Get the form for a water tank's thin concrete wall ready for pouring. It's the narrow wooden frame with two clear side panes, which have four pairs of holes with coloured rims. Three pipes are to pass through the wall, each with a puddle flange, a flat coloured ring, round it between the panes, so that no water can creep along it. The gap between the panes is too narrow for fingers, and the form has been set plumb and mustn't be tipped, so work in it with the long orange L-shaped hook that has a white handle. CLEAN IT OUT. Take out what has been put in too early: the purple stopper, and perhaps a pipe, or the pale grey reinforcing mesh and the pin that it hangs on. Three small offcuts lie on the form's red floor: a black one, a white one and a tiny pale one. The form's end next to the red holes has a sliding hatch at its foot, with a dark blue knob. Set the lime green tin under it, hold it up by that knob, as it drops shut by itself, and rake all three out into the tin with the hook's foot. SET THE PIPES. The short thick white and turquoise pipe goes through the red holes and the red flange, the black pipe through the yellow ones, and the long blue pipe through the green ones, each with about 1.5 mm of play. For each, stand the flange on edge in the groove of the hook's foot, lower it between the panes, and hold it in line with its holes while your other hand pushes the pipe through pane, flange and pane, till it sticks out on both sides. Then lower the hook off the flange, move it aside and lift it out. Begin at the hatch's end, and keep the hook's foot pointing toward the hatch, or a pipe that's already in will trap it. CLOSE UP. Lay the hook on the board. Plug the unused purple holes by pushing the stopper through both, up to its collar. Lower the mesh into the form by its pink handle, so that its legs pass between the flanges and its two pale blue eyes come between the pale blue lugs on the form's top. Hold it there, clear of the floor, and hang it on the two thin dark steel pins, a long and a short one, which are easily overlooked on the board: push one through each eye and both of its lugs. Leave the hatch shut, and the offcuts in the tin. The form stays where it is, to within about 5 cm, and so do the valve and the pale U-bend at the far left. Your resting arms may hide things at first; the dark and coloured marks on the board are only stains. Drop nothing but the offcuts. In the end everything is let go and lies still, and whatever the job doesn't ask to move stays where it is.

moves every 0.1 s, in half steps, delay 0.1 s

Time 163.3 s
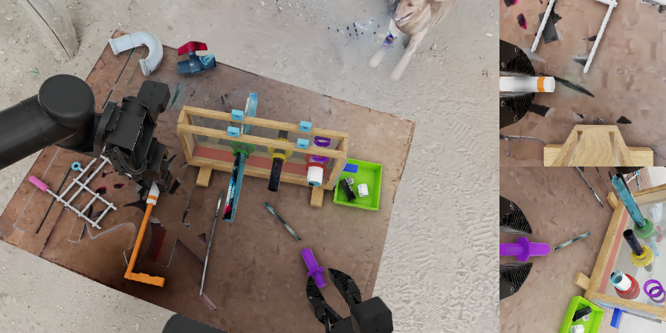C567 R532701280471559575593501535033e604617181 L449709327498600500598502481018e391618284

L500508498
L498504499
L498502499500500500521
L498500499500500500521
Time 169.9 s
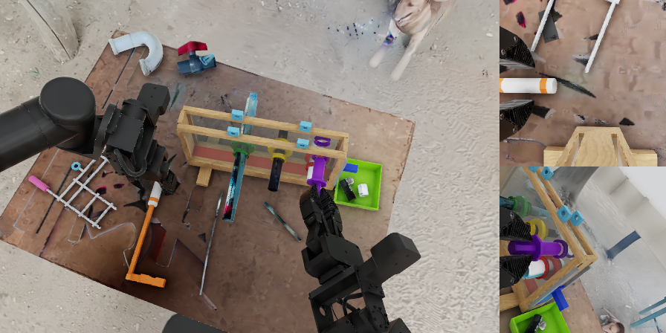C567 R528677315490535593579560486016e587638190 L449710326498600499598502480039e391618284

R500500510
R501502512
R501500514
R503500512
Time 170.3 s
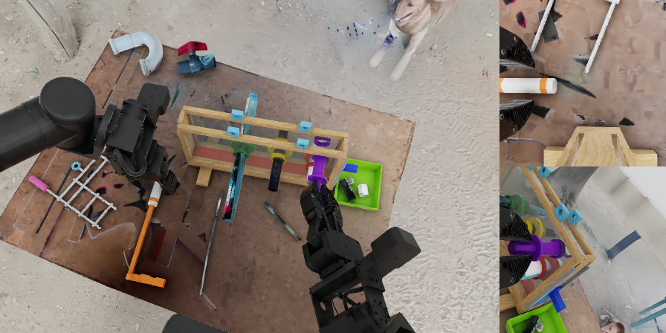C567 R528677316490535593579560486016e587639191 L449710326498600499598502480039e391618284

R503500512
R503500514
R501500514
R501500512
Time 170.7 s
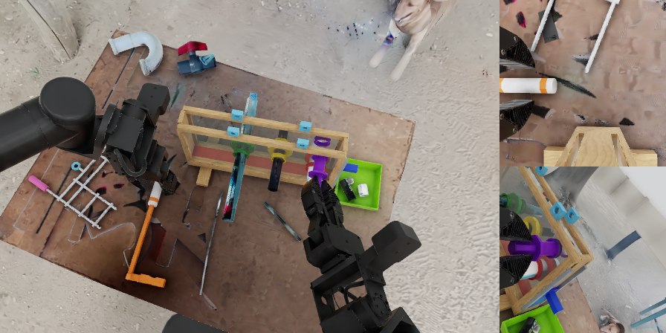C567 R529678319490535593579560486016e586639192 L449710326498600499598502480039e391618284

R503500512
R503500514
R503500514
R503500512
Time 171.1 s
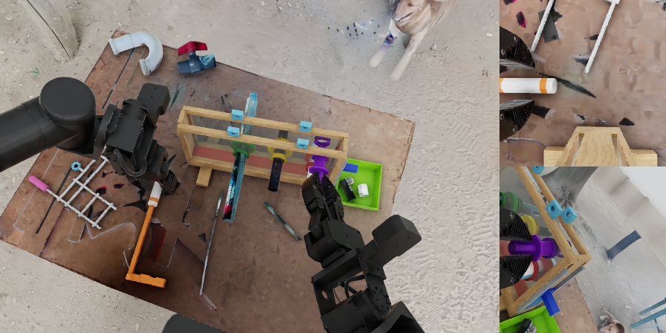C567 R529678321490535593579560486016e586639194 L449710326498600499598502480039e391618284

R503500512
R503500514
R504500516
R503500512
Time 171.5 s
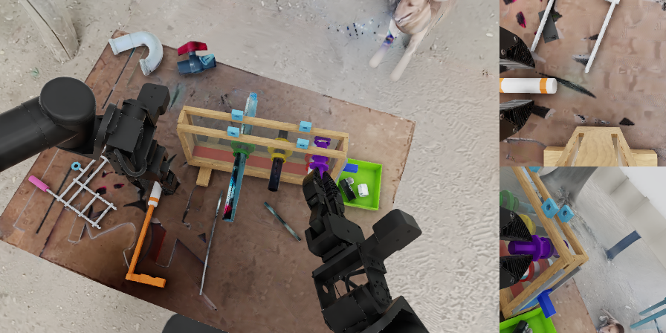C567 R530678323490535593579560486016e586639195 L449710326498600499598502480039e391618284

R503500512
R503500514
R504500516
R503500512
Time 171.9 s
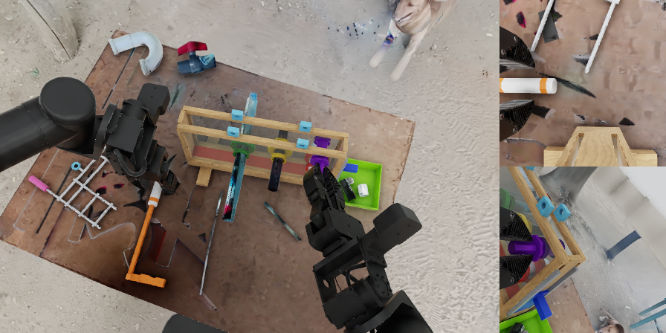C567 R530678325490535593579560486016e585639196 L449710326498600499598502480039e391618284

R502500508
hold
R500500502500502500516
R500500502500502500516
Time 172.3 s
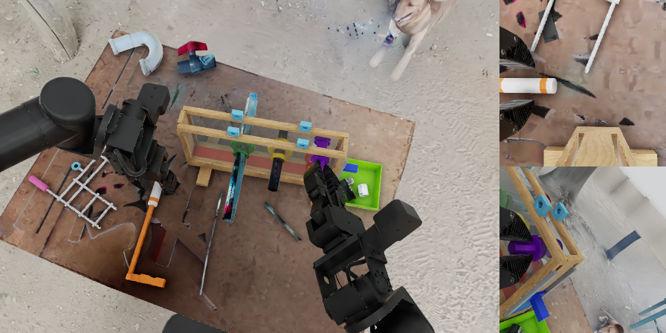C567 R530678326490535593579560486016e585640197 L449710326498600499598502480039e391618284

R500500500500500500515
R500502500500500500507
hold
hold
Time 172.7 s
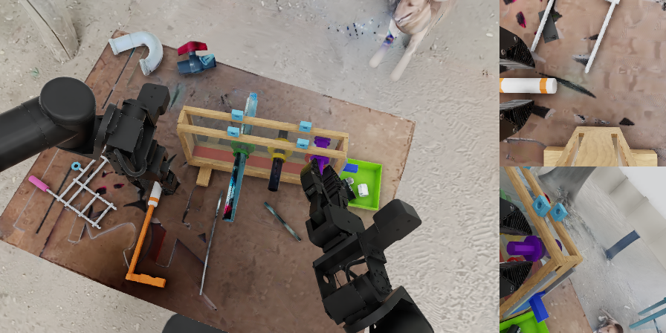C567 R530677326490535593579560486031e585640197 L449710326498600499598502480039e391618284

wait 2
L498470500
L498438500
L485430508502490500500
L473438508502482500500
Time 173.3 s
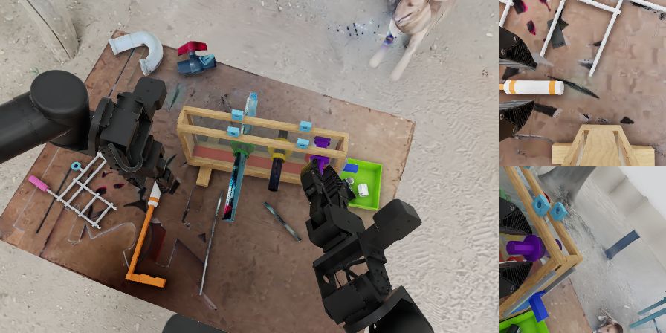C567 R530677326490535593579560486031e585640197 L448703326498600499598502482039e388615284

L454452505500478502507
L451458501500476500507
L467476501500484500505
L490492500
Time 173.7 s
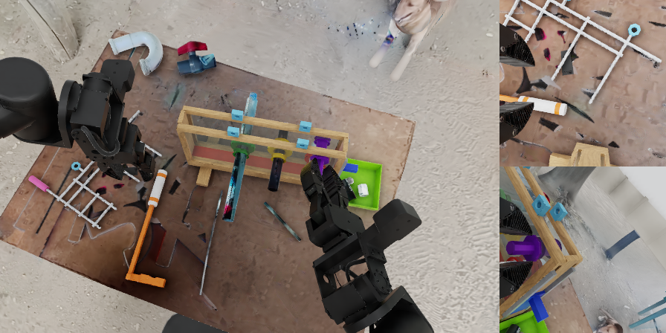C567 R530677326490535593579560486031e585640197 L440694327498600499600502497044e381608281

L503500495
hold
hold
hold
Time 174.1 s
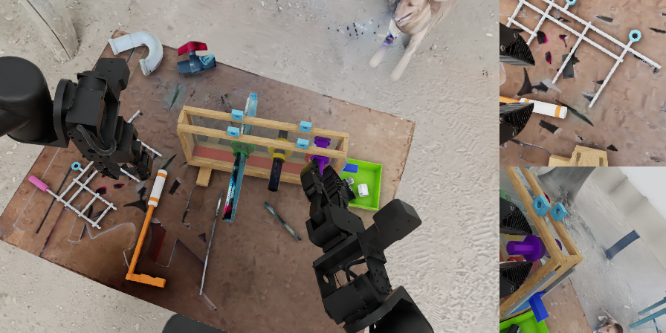C567 R530677326490535593579560486031e585640197 L440693327498600499600502498045e380607280

L499502502e500502498
L497504505500494498500e499506496
L496506511501486498500e498512490
L491510516501478496500e496518484
L484514518501474494500e495524479
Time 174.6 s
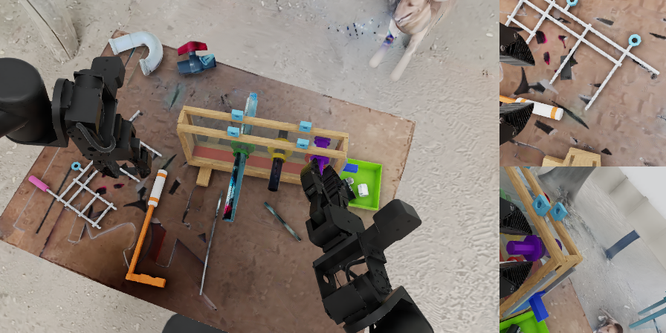C567 R530677326490535593579560486031e585640197 L439694328500600499600500505045e380609279

L472518521501468494500e493526471
L459520520499462494500e492528465
L445522519499458496500e489528461
L427524515498454499500e486524456
